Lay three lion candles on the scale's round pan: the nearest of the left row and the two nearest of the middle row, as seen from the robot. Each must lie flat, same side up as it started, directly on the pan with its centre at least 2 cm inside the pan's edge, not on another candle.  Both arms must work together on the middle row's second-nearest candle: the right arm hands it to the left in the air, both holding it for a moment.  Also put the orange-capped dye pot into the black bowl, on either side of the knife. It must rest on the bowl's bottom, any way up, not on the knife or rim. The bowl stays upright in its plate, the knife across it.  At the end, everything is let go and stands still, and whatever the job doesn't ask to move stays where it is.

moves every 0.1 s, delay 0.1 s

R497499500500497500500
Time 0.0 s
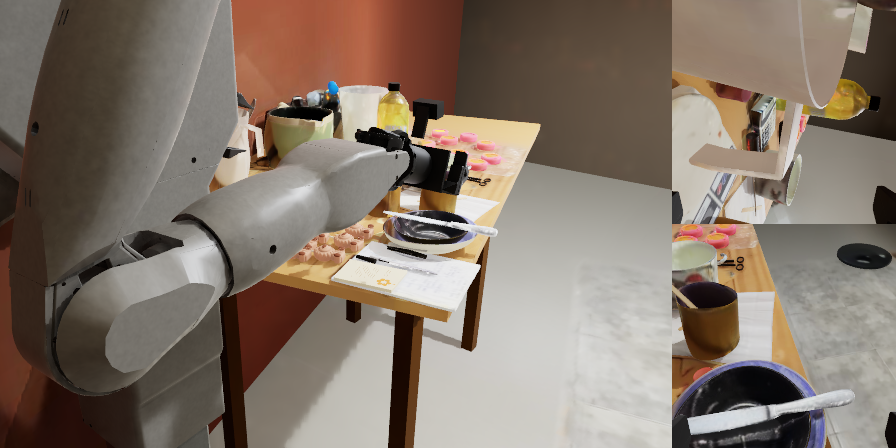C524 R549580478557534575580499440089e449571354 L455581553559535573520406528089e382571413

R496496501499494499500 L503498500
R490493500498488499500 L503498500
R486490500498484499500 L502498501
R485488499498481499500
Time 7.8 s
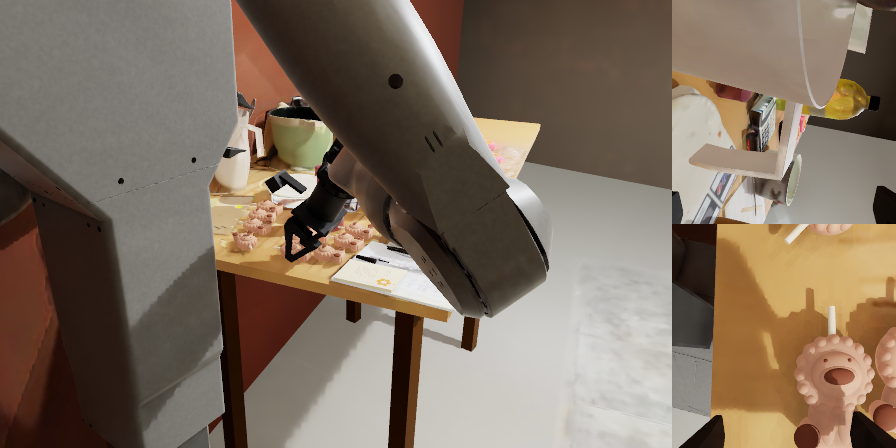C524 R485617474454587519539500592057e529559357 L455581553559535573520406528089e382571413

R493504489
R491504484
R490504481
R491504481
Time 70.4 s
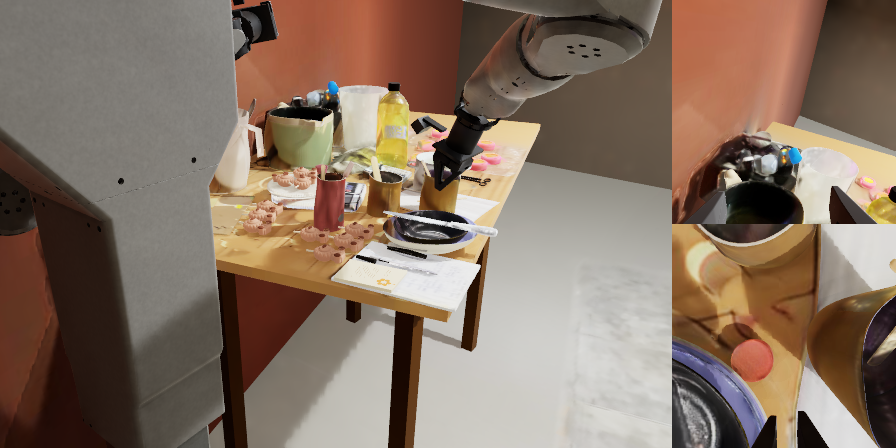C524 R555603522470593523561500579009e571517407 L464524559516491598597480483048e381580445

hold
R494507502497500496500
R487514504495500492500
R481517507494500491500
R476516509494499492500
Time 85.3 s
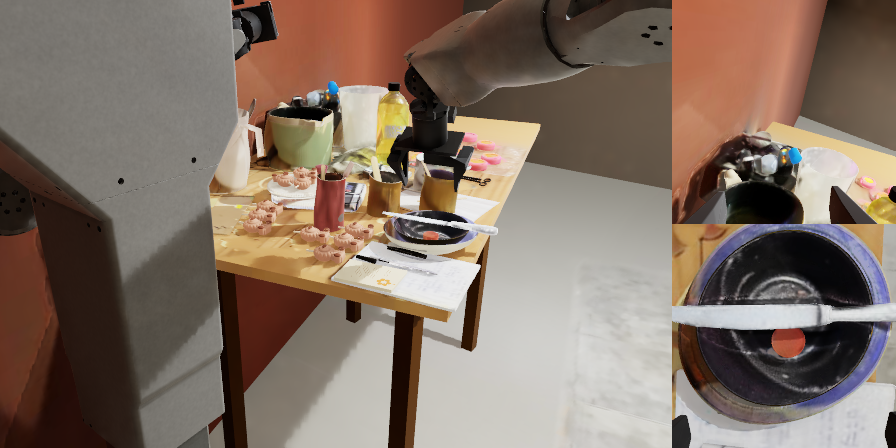C524 R546590487512595530592501460089e573510372 L464524559516491598597480483048e381580445

hold
hold
hold
hold
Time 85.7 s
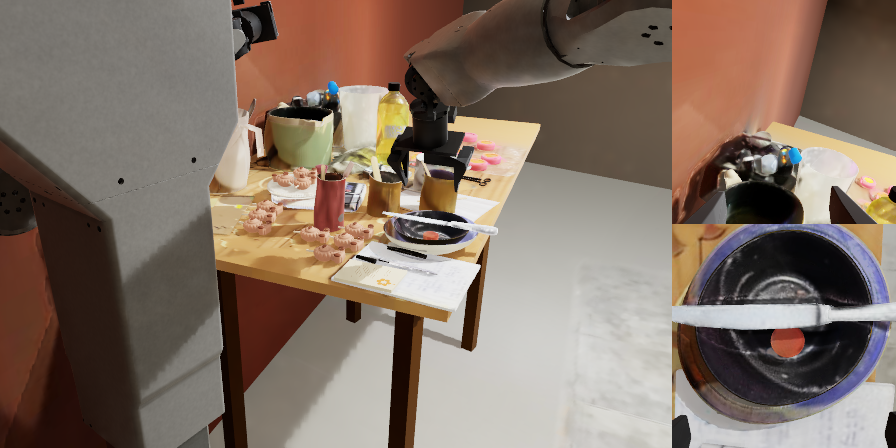C524 R546590487512595530592501460089e573510372 L464524559516491598597480483048e381580445

hold
hold
hold
hold
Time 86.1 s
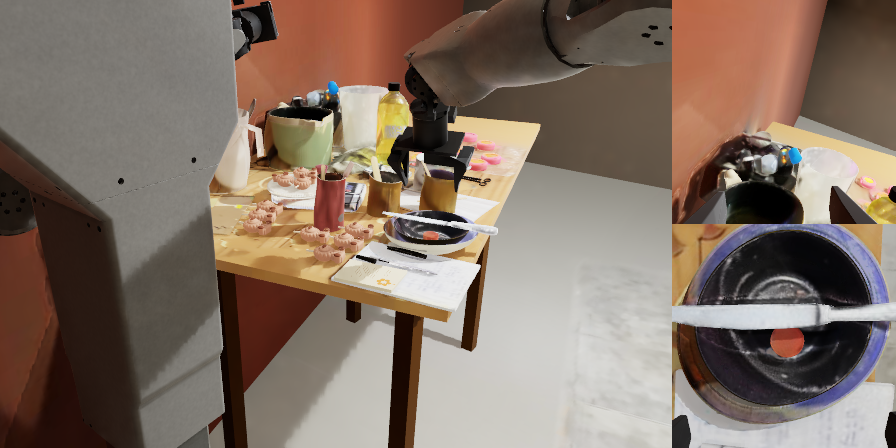C524 R546590487512595530592501460089e573510372 L464524559516491598597480483048e381580445

done
